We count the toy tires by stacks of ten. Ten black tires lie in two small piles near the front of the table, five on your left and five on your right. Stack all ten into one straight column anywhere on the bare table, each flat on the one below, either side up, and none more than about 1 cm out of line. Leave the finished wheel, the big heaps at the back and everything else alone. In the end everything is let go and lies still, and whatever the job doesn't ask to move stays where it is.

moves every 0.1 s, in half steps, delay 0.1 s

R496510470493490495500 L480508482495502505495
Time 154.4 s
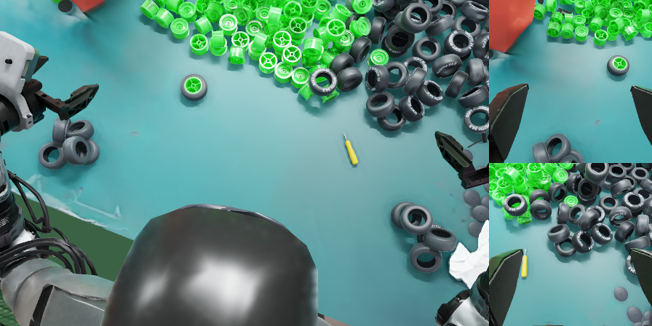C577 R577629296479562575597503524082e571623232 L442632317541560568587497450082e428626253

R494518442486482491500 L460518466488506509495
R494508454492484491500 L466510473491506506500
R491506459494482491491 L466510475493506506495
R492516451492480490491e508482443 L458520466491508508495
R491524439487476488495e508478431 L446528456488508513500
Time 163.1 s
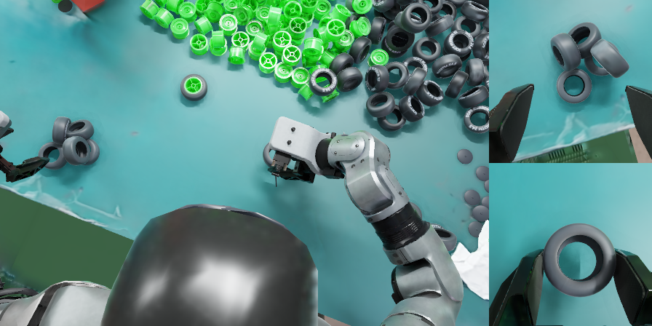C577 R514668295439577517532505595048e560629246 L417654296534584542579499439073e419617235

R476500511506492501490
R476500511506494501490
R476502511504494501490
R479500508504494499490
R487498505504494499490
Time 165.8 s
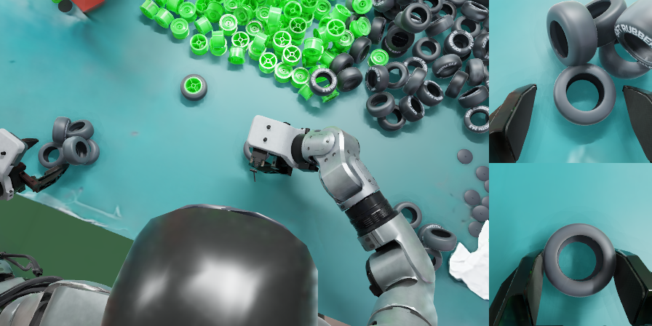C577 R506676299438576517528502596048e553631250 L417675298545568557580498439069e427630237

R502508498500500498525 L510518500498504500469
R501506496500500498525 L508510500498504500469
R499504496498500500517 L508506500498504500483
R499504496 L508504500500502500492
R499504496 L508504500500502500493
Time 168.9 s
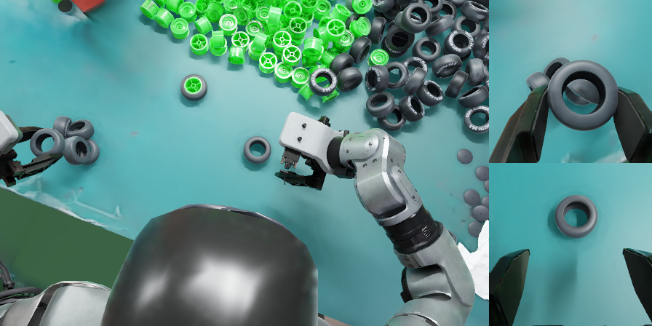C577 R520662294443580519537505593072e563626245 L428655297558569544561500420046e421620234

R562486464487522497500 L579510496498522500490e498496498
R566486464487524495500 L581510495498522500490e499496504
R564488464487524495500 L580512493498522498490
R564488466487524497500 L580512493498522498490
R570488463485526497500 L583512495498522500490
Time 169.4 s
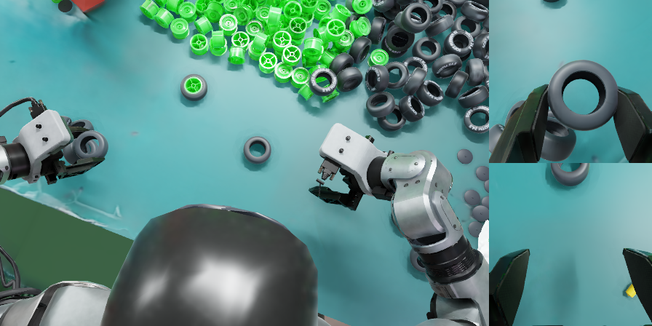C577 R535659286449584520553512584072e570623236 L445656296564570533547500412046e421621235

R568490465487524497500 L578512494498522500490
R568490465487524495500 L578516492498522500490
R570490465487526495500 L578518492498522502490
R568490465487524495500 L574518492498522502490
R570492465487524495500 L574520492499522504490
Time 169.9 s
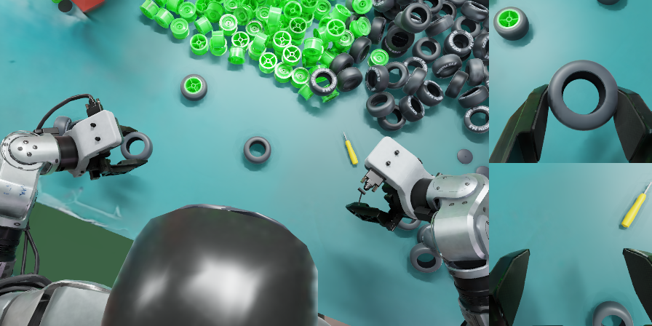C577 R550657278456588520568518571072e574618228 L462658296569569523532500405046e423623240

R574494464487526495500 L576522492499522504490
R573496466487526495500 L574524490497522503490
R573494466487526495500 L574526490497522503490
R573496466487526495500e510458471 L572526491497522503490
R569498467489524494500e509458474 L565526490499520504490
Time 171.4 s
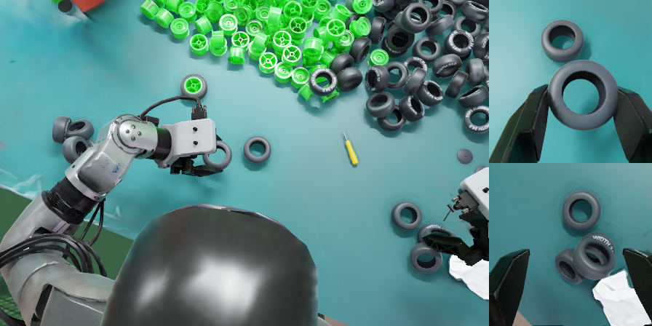C577 R578654263468594515588523541072e578604216 L493666294571570500502498400046e433631256

R517502486495506497500 L515504503502506502490
R514502489495506497500 L508502500
R513502493 L506500501
R510502492 L506498501
R510502492 L506498501
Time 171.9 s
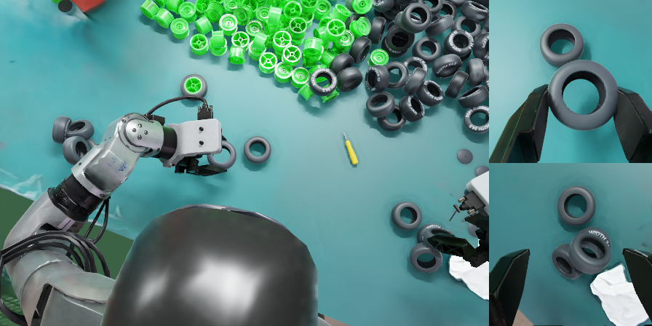C577 R579654262469594515589523539072e578603216 L494666294571570499500499400046e435632258

R510502492 L506498501
R507502494 L504498501
R505502495
hold
hold
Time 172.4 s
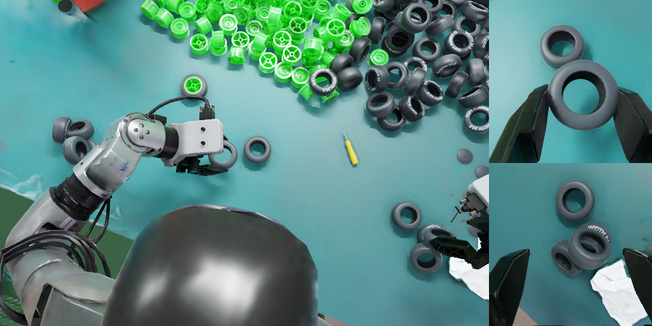C577 R580654261470594514590523537072e578603216 L495666294571571499499500400046e435632258

hold
R505512497494510499500 L520500506
R509524494487520497500 L539500512
R510534492479528498500 L546506515497498503490
R509538486477532499500 L540512514495496505490
R509542484475532497500 L535512513495496505490
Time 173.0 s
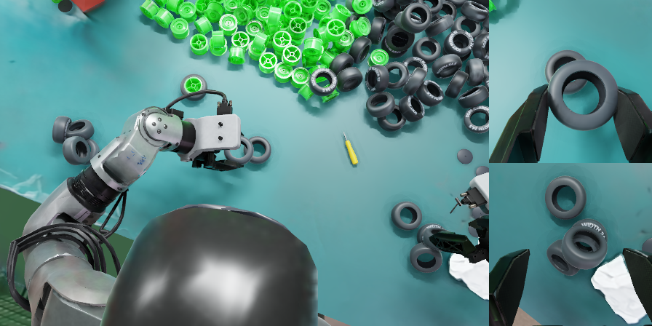C577 R582657262473596511594524525072e579604219 L502665296572570498497500400046e440633262

R504542483475532497500 L533512511497498505490
R503544485481520496500 L525518511
R501548485489510498500 L518522508
R498542492 L508524507
R496534499 L503522505
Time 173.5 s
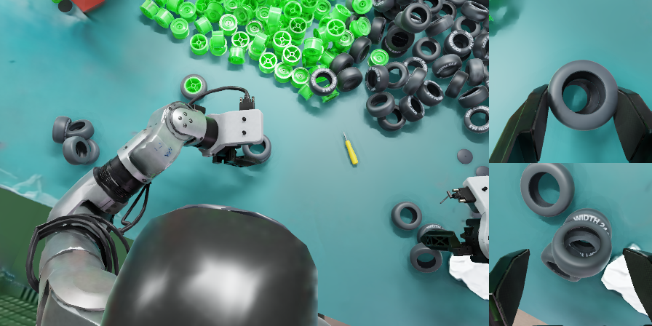C577 R582666259474597504597526506072e578609223 L509668298571571497498498400046e446634266

R498524498 L501518504
R498518500 L500514502
R500512500497498497466 L498510500500498500527
R498506500498498498466 L498508498498498500527
R498504500500498498480 L498506498498498500518
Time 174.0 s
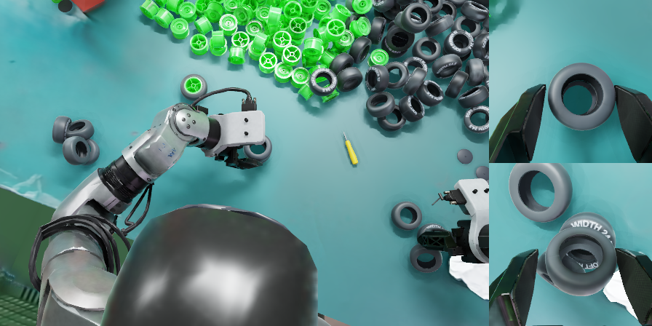C577 R581670259475597503597525505054e577612224 L510670298570571498498499400061e447635265

R498502500500498500490 L498504500
R498502500500498500490
R498502500500498500490
hold
R498488500 L496490499
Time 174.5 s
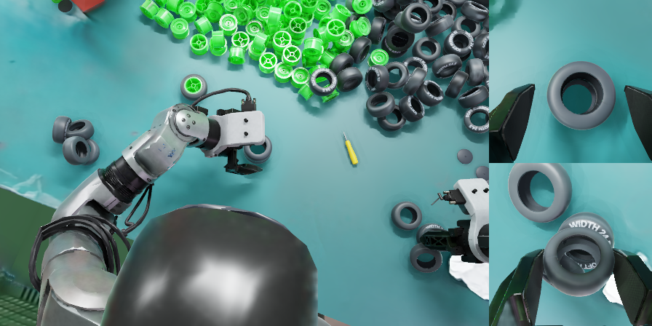C577 R581670259475597503597525506049e577612224 L509671298570571498498499400072e447635265

R498472500 L492478500
R495454503504496501490 L486458501
R489444506509492506490 L484446501
R480446512519484510490 L484434499
R477450515525480513490 L482428500
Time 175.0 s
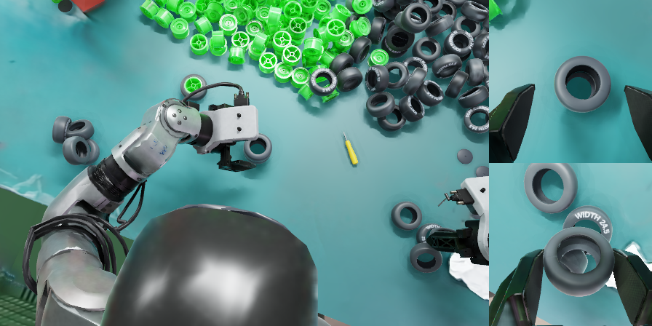C577 R581663259475597504596524510049e578608222 L506665299569572499500499400072e445633266

R483466516521484510490e502478479 L489450498
R491478516513492505490e503482493 L498474498
R494490511507498503490 L502490498
R497496505 L502490500
R500496502 L502490500
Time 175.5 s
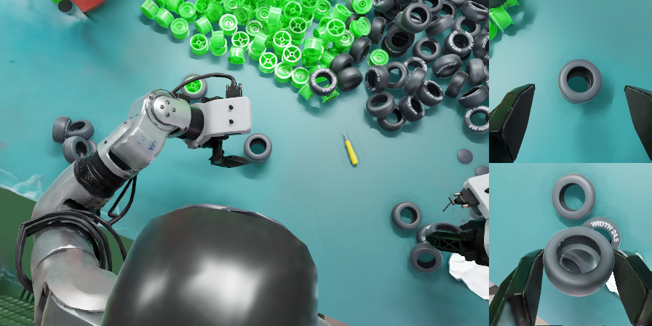C577 R579659261470595511594528520049e578605219 L504658299570572499500499400072e443631267

R500496502 L502492500
L502494500
hold
hold
hold
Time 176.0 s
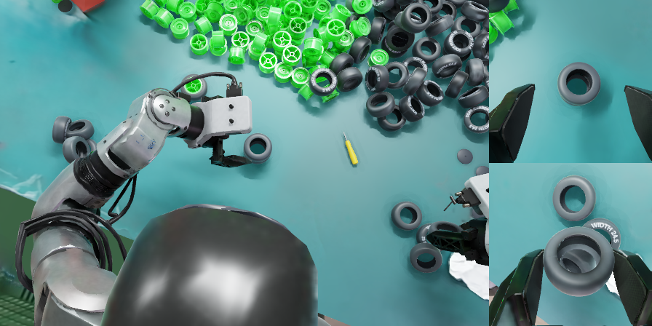C577 R579658261470595512594528520049e579604219 L504657299570571499500499400072e443631268

hold
R475500518509492502490 L475500499504496507500
R452500535520484506490 L451498498507492513500
R434500545526478509490 L429498495508490519500
R432498547528478508490 L423498494508488521500
R442496543524480507490 L434496496508490519500
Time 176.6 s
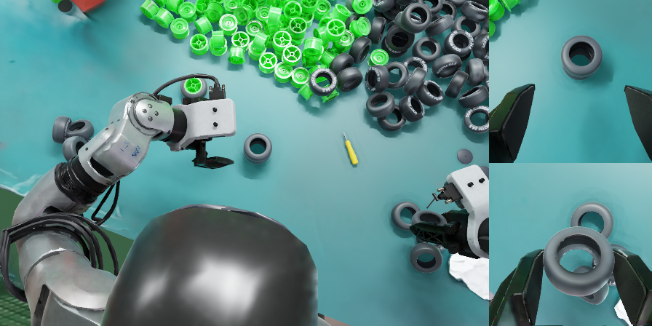C577 R573659265466592518592528528049e578608219 L497657299565576504503502400072e438629266

R442496543524480507490 L434496496508488519500
R437500542524480509490 L427496495510488520500
R440502535521480510490 L430498497508488519500
R440502537522480508490 L430496498510488518500
R437502542524478507490 L424496500510486520500
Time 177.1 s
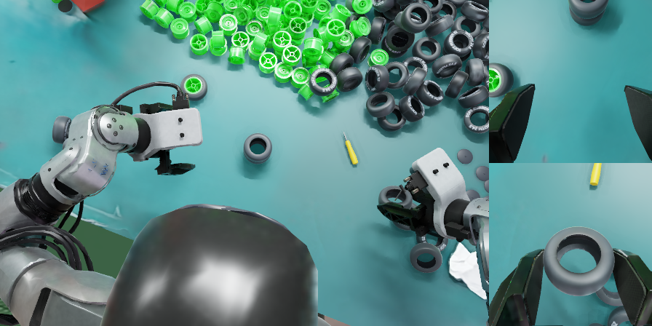C577 R560659275457585529585527546049e576614220 L481656297552585513510509401072e429623260

R438502538522480508490 L427496501510486520500
R443502539524480505490 L427494505512486520500
R437502540526478505490 L421496503515486521500
R441500539524480505490 L425496504515488521500
R438502538524480505490 L424490510517488521500
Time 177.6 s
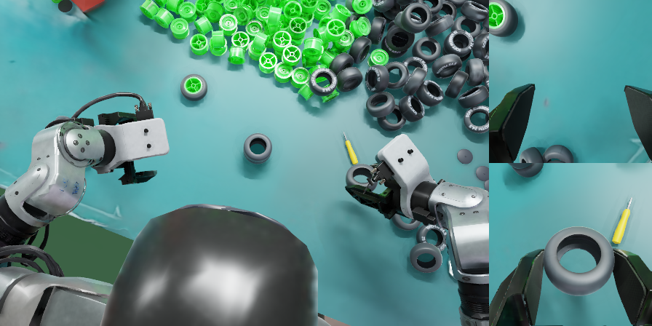C577 R546659284446576537575522563049e573621224 L463656294535591522518516403072e422617250

R437502540524478507490 L419490511517488523500
R440502537524480507490 L422492508515488521500
R440502537524480505490 L422490510517488523500
R440502535524480505490 L422490510515488523500
R442502535522480506490 L424494508513488522500
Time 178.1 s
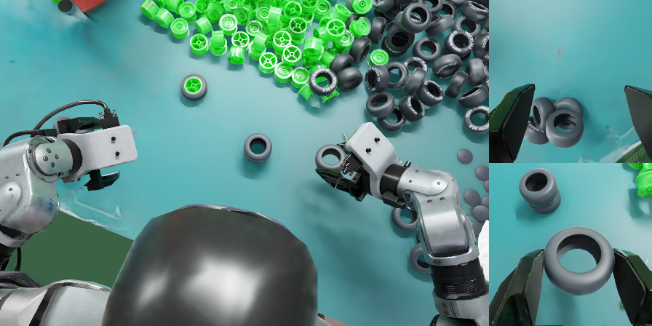C577 R534659293437566541564515575048e569626229 L448656294520593531523527406072e418613241

R458502523515484503490 L444494508512490516500
R463500518513486503490 L452496506509492514500
R463498518513488503490 L456498503507492513500
R463498518513488503490 L457500501505492513500
R466498515513488501490 L461502500504492511500
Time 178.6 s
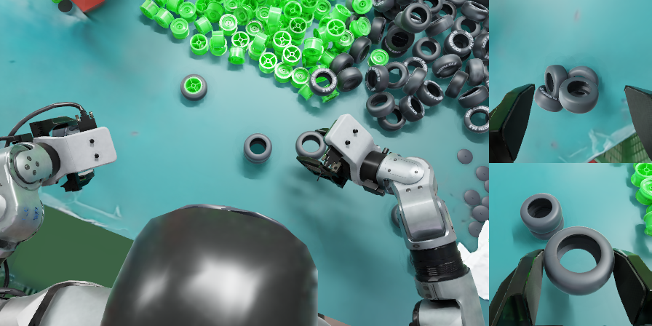C577 R527660298431559542558509581048e566629233 L438654295509592538524535409072e418611236

R470496513511490502490 L465502501504494509500
R471494510509490502490 L467502501504494509500
R473494510509490502490 L467502499502494510500
R471496510509490502490 L467502499502494510500
R471496510509492502490 L469502498502494510500
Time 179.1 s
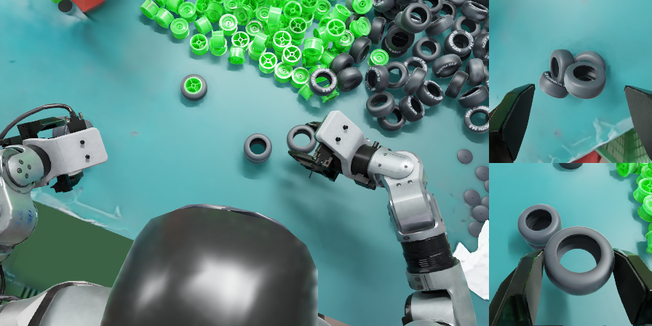C577 R524661301429556543554505584048e564630235 L434654295504591540525538411072e418611234

R477494505507492503490 L477502499502496508500
R482492502504494501490 L481504498501498506500
R484492501504494501490 L485504497
R484492501504494501490 L485504497
R484492501504494501490 L485504497
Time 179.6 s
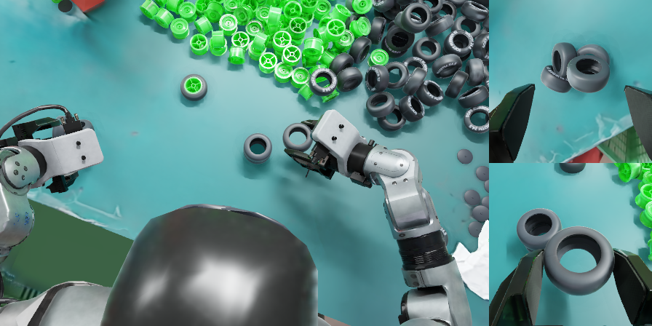C577 R522661301428555543553504585048e563631236 L432654295503591541525539411072e418611233

R484492501 L485504497
R488494501 L489502498
R492496500 L494500499
R496496499 L496502499
hold
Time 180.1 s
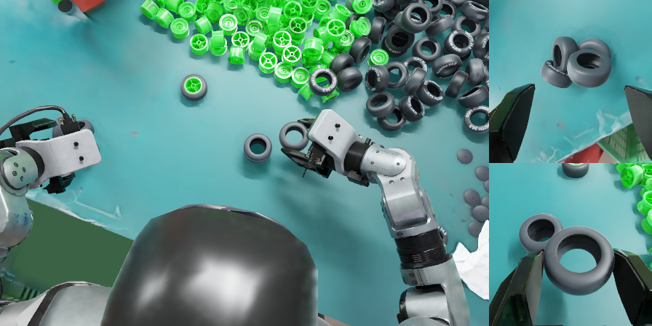C577 R521660302427554542551502586048e563631237 L431654294501591541525540412072e418611233

hold
hold
hold
R481502498498500502490 L502512498500500502500
R464502495499502504490 L502526498501502504500
R452502494499500506490 L502540498501502506500
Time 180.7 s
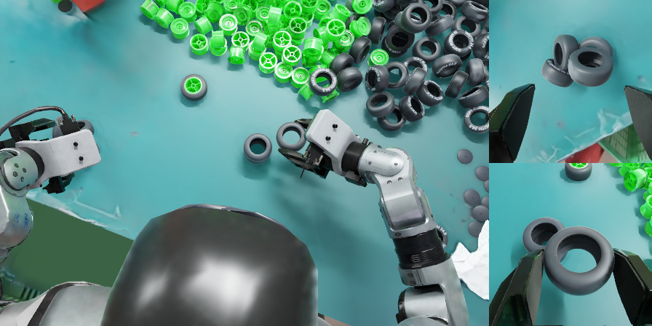C577 R519660301426553542551503586048e562631237 L430655294500591542525541412072e418611232

R452504494 L502546500504504507500
R456508493499500504490 L501544504503504505500
R458506493 L502542508
R468512495499500504490 L500536510
R476518493 L502534508
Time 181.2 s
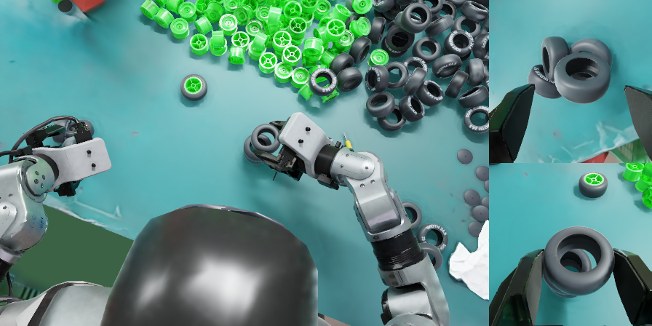C577 R508660300424550542551505586048e558634237 L430664295497590544522544413072e419613233

R487522495 L501528506
R495524495 L501522506
R497520497 L501516504
R498516498 L503512503
R497512497500500500524 L503508503500500500466
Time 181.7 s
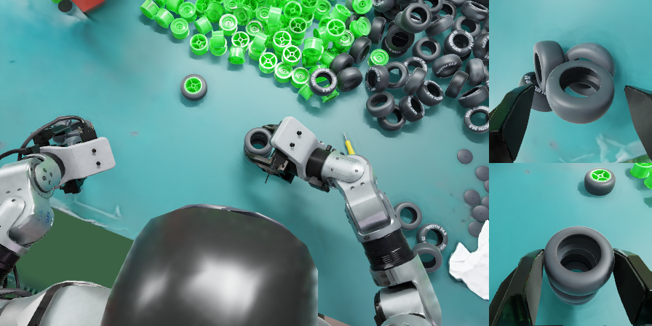C577 R506664300424549542551506586048e556635237 L429669297496590543522543412072e419615235

R499508496500500500524 L503504503500502500466
R499504496500500500516 L502502502500502500480
R499506496 L504502499498500500491
R499506496 L504500499498500500491
R499504496 L504500499500500500492
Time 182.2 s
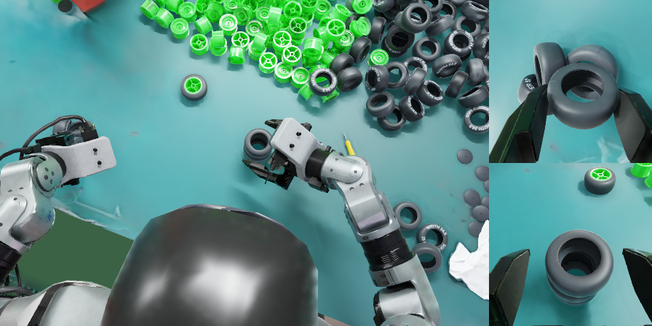C577 R506664300424549542551505586071e556636237 L429670297496590544522543412047e419616236

R500504498 L504500499
R502492498 L504486499
R505480497 L504470499
R511458494 L506452501499504494490
R517446492 L511442504498506488490
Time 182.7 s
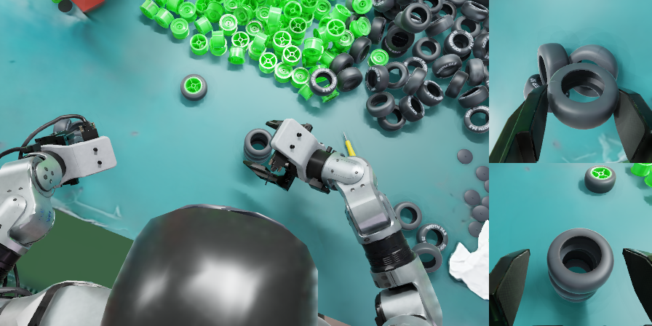C577 R507663300425550542551504586071e557635237 L430667297496590543521543412047e419615236

R518436490 L519444504495510477490
R518432488 L524448505493514469490
R510452492 L515466505497508476490
R503474497 L507482505499502488490
R500490500 L502494502
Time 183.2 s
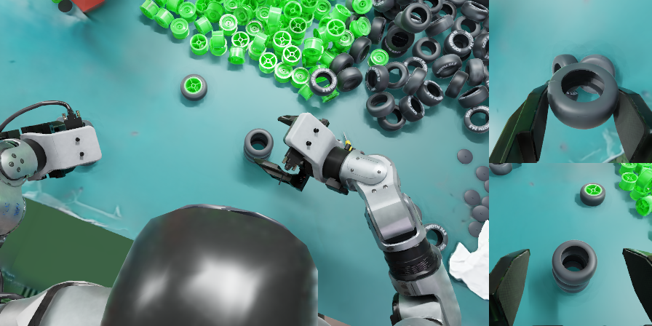C577 R511652298425550543551504586071e561632236 L433658298512591540520537409046e418612235

R500492502
R500494502
R500494502
R500496500
hold
